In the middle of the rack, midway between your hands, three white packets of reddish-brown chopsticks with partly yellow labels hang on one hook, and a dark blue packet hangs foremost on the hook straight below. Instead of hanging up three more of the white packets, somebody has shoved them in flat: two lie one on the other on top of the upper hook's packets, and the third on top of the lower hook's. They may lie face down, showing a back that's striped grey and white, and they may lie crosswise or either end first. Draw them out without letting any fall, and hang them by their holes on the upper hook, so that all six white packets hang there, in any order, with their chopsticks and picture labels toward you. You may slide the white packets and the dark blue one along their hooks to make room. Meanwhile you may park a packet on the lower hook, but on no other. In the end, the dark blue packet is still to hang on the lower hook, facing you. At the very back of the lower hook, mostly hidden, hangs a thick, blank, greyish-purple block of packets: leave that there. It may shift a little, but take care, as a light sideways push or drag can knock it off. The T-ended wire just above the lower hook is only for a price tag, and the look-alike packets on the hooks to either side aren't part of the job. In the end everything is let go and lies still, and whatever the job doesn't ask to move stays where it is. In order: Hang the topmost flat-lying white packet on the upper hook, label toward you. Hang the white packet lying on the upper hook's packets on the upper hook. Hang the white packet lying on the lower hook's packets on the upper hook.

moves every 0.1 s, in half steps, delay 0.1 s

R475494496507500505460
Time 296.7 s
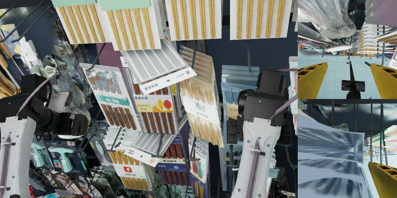C541 R538661372507590543599500483094 L404657399508587549599501483094

R450490491514502510460
R427476489521504516460
R415460489526506520475
R430462492522508520487
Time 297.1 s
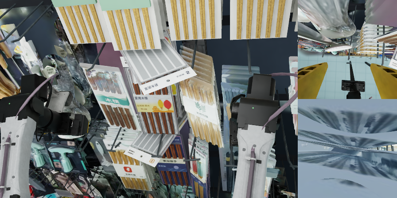C541 R531659371504588548599504485037 L404657399508587549599501483094

R418454496521510527500
R405444501524512532500
R390422499529516537500
R393404493534522543500
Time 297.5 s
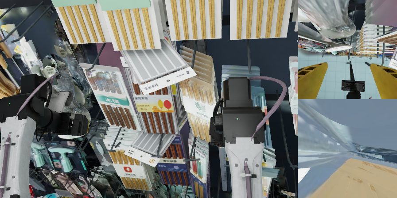C541 R516654371493582556598517487030 L404657399508587549599501483094

R406396484535526547500
R420400474531528549500
R431406468527528550500
R441410464526528552500
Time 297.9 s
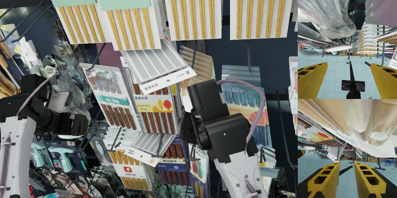C541 R497640369478570568591539489030 L404657399508587549599501483094

R451414462524528555500
R459416463520528555500
R469418463518528556500
R474420466519526558500
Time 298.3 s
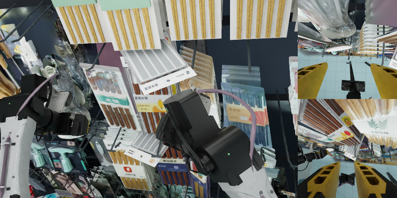C541 R484630362465555576579561491030 L404657399508587549599501483094

R482422467519526558500
R488426468517524558500
R495436470512524557500
R495444474510524555500
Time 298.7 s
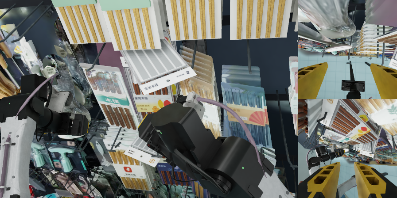C541 R474616354452533581555584498030 L404657399508587549599501483094

R500448476508524553500
R506448477508526553500
R517450481505526552500
R527448481503528552500
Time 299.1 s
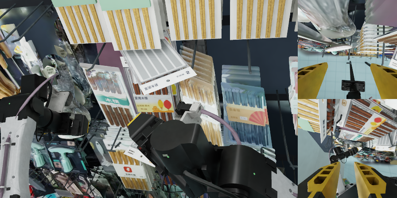C541 R470608348447517583532595501030 L404657399508587549599501483094

R547448491503534548500
R561450499502540544500
R570464518501546530500
R572478530499546516500
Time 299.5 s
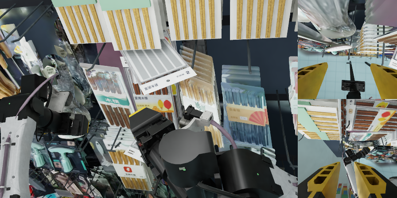C541 R473599345453502588506600501030 L404657399508587549599501483094

R562486529499540508500
R548484528499530508500
R537484526499524508500
R529484523499518506500
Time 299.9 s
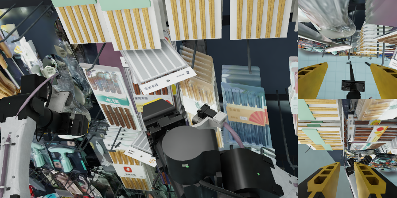C541 R481597349471501596503600500030 L404657399508587549599501483094

R522484518499514506500
R514488512499508506500
R508490511
R504488513
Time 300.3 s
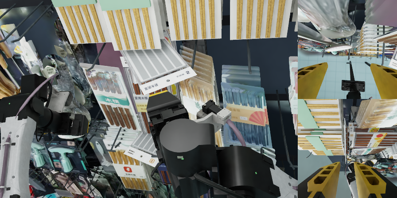C541 R483596352478501598502600500030 L404657399508587549599501483094

R501486514
R498488511
R497492505501494504500
R500492500501496504500
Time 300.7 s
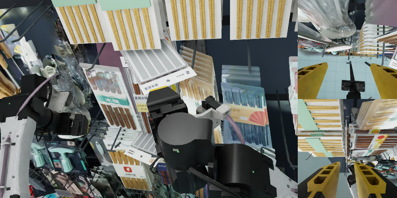C541 R483595354479501598502600500030 L404657399508587549599501483094

R502494500
R504494499
R504494499
R504494499
R504494499
R504494499
R504494499
R504494499
R504494499
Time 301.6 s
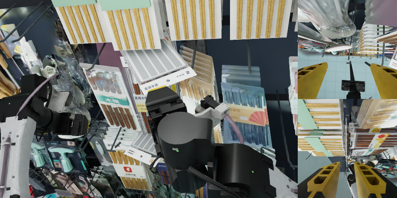C541 R483595354478501598502600500030 L404657399508587549599501483094

R504494499
R504494499
R506494499
R506494499
R506494499
R506494499
R506494499
R506496499
R504496499
hold
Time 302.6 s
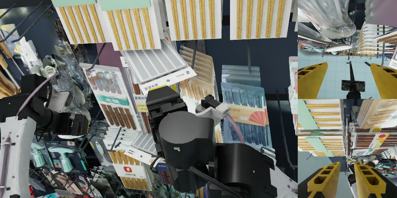C541 R483594354478500597501600500030 L404657399508587549599501483094

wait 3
R496500503
R493500505
R489500508
R483500509
R479500520
R477502531
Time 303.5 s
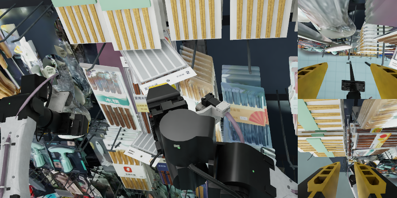C541 R483594355478500598500600500030 L404657399508587549599501483094

R480504524
R478502522500494498500
R482502522500494500500
R482502522
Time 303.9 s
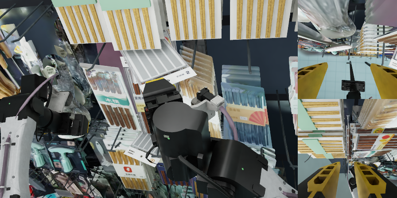C541 R482594359480500598500600500030 L404657399508587549599501483094

R481502518498494500500
R483504517498494498500
R485504517
R488504512
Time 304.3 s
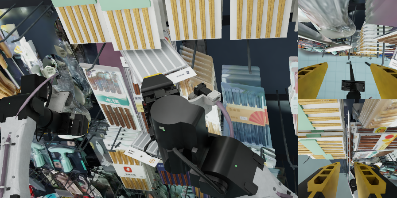C541 R480593362479500598499600500030 L404657399508587549599501483094

R489504506
R491504504
R494502503500500500470
R496502503500500498470
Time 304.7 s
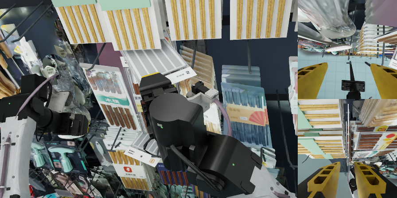C541 R479594363477500597500600500019 L404657399508587549599501483094

R496504503500500498492
R496504503
R498502502
R498502502
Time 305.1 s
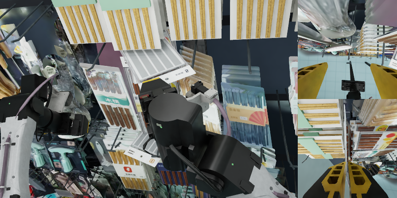C541 R479594363477500597500600500003 L404657399508587549599501483094

R498498502
R498492502
R498492502
R502494502
R502496500
hold
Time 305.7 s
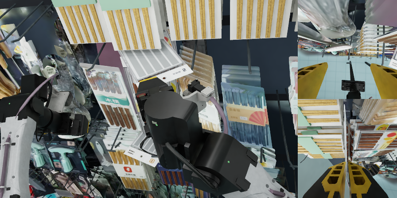C541 R478594364477501597501600499003 L404657399508587549599501483094

R504496499
R504496499
R504496499
R504496499
R504496499
R504496499
R504496499
R504496499
hold
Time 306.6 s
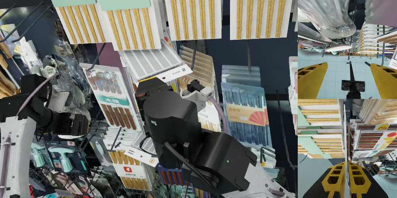C541 R478594364477501597501600499003 L404657399508587549599501483094

hold
R495498483500494500498 L500500500500500500460
R488498466500488498498 L500500500500500500460
R482494444500482498498 L500500500500500500472
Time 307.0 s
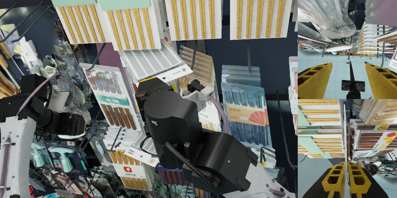C541 R477594363475502597502600499003 L404657399508587549599501483064

R486490433500480500498 L500500500500500500490
R490488431500480500498 L500500500500500500495
R492486430500482500498
R493488428498480500498
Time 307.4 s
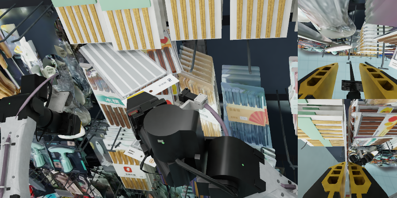C541 R471593351458503591505600499003 L404657399508587549599501483046

R497490427498480500498
R497500440498482513498
R493512450500484520498
R485528462500486522498
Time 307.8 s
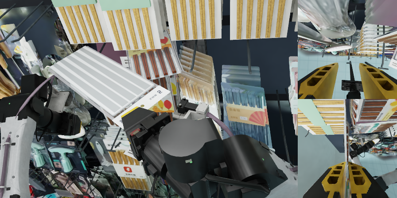C541 R468590337441501581498600498003 L404657399508587549599501483045

R482534467503484518498
R467516477506478511498
R456496482509472506498
R442482484509462506498
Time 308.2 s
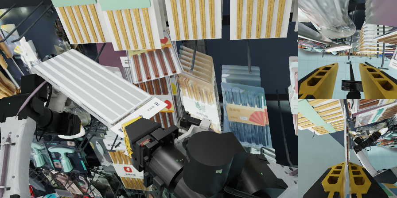C541 R467591334435491575482598496003 L404657399508587549599501483045

R436476483505454507498
R436476481501450504498
R439478478497446505498
R450478483493448505498
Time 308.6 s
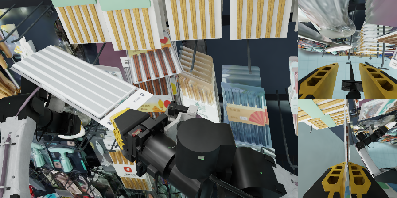C541 R462588336427489568482598497003 L404657399508587549599501483045

R463478488493452505498
R474478490491454506498
R484482489489456504498
R494482489486458502498
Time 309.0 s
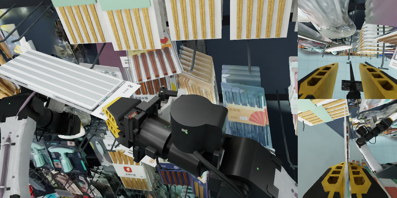C541 R460585340419491558483598490003 L404657399508587549599501483045

R500482490486460502498
R510482488487462504498
R513486483484462503498
R521492480482466503498
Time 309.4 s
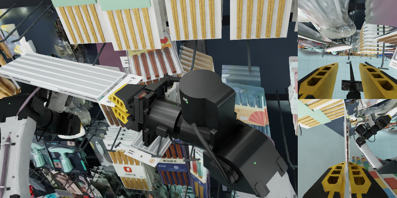C541 R463583345414496551484597481003 L404657399508587549599501483045

R520496478482468503498
R516500479484472501498
R512502476486476502498
R510502478488480502498
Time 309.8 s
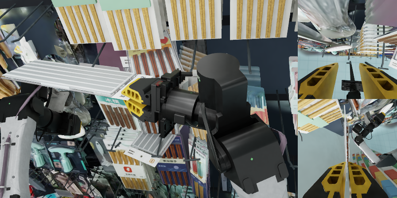C541 R469583346411500545485594470003 L404657399508587549599501483045

R507506484488484502498
R508504486490488502498
R508504490490490502498
R509506494490494502498
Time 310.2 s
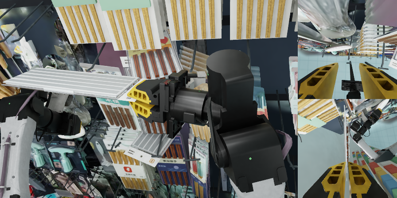C541 R471584345409502541486592464003 L404657399508587549599501483045

R508506497490494502498
R504504497492494501498
R500502498496494501498
hold
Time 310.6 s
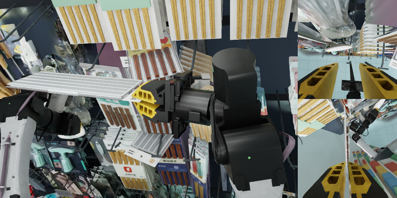C541 R473585344409503540486591461003 L404657399508587549599501483045

hold
hold
R519518507482504503498
R539532513469510506498
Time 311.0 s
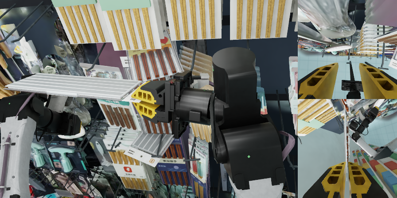C541 R473585344408504540486590459003 L404657399508587549599501483045

R534544508459510509498
R520544498459504511498
R510556498455500512498
R509566503453502512498
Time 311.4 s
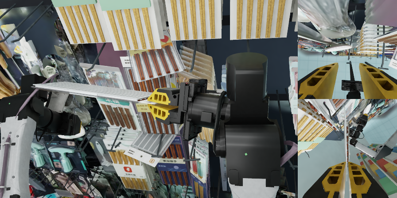C541 R479593347412511546478577441003 L404657399508587549599501483045

R507572507455502512498
R506576509455502510498
R502578520455498512498
R502578534457496512498
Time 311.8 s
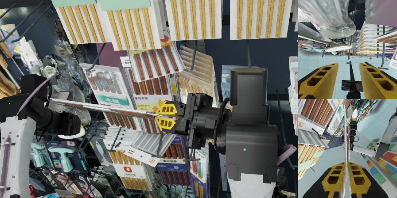C541 R481605349413518545472558423003 L404657399508587549599501483045

R501562530465496510498
R500566522476496502498 L505500495500506502500
R499578514481496497498 L511500492503512504500
R498592511482496493498 L514500487503516506500
